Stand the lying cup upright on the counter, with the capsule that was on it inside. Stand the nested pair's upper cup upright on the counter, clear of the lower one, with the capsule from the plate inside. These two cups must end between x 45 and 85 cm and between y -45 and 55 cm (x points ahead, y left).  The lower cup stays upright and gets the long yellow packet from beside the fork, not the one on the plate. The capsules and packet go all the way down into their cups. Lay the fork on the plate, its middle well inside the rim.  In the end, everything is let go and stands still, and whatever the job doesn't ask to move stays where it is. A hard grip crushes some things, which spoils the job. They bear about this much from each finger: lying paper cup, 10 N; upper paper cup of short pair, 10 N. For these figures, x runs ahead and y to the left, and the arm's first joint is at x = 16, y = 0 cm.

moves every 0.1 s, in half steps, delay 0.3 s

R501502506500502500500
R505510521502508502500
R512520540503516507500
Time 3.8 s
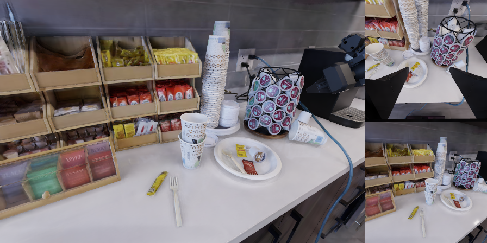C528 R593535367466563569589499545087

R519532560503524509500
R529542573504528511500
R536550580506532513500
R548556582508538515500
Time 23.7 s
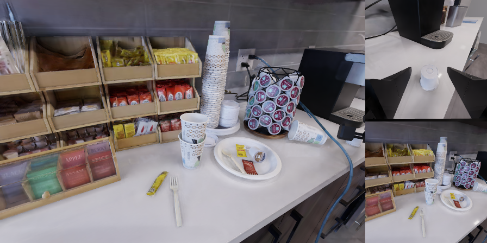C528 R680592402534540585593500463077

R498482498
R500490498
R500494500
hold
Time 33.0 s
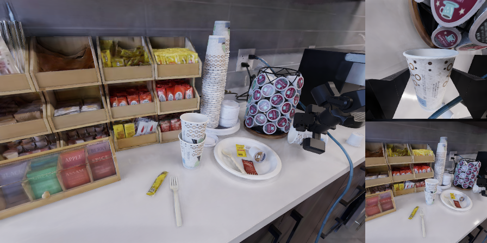C528 R624595401506582557534444576077

R494498485
R494500487
R495500491
R497498491
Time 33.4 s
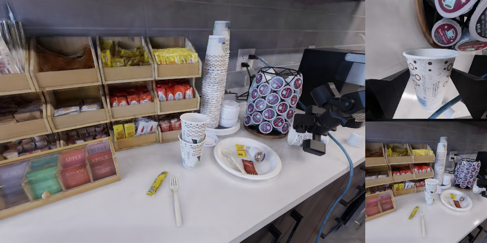C528 R622595398506582557534444576077

R498496490
R496494489
R498496490
R497498491
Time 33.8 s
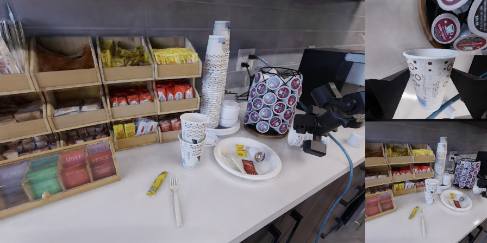C528 R621594396506582557534444576077

R498492490
R498486486
R500484488
R500486490
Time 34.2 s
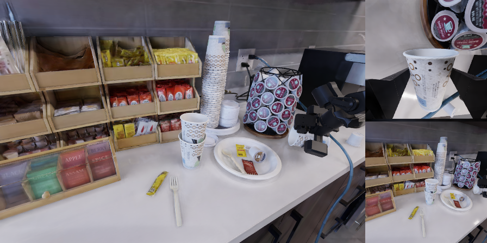C528 R621593395506582557534444576077

R501492496
hold
hold
hold
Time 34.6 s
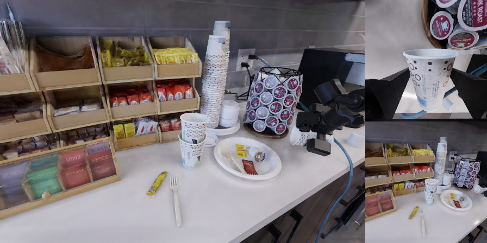C528 R621590393506582557534444576077

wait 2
R497494495505502507500
R495490491508506513500
R496484489513510522500
R494482487514510526500
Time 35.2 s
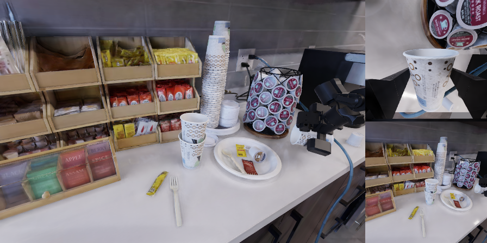C528 R621590392506581558534444575077

R492482485516512529500
R492480485518512529500
R494480485518512529500
R498484488518512529500
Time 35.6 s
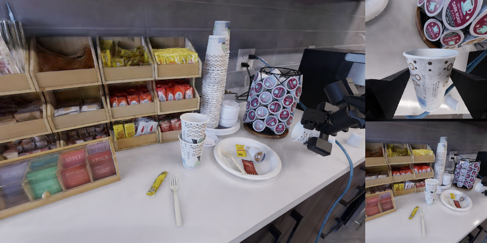C528 R620587390498576565548444568077

R500490490517514531500
R501492494517514531500
R505492497518514529500
R505496497518512529500
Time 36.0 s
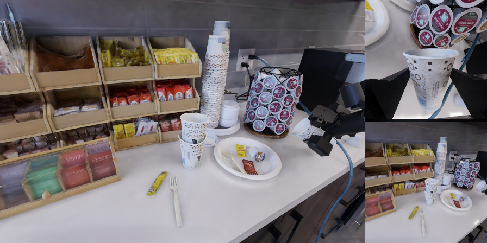C528 R619583388490566574565448556077

R507496497518512529500
R505496495517512531500
R507498495517512531500
R507498497518514529500
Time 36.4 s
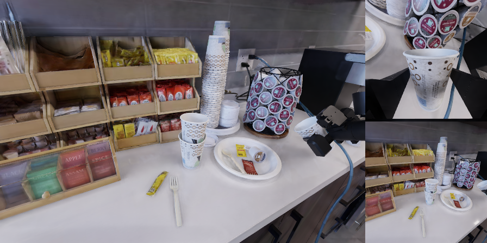C528 R619582387485554583579456542077

R505498497518512529500
R505498495518512529500
R507498495517514531500
R507500495515514531500
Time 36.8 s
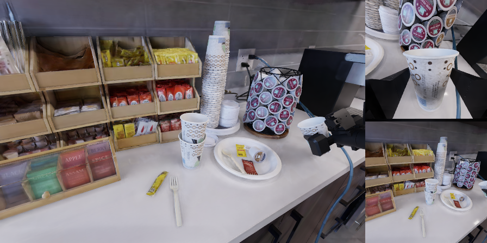C528 R621581386484539590591470529077

R507500497516512529500
R507500497516512527500
R505504497515510523500
R505510497511508518500
